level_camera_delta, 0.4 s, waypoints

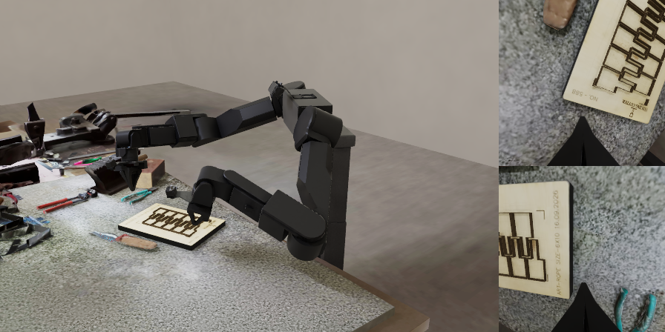R -401 681 1649, 8 95 -29, -87 21 45, 0. L -160 683 1387, -28 91 31, 11 -29 95, 0. Base. Camera 775, 0 34 94, 100 0 0

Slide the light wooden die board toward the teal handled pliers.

R502500502500503500500 L500501500500498501501 B502501500
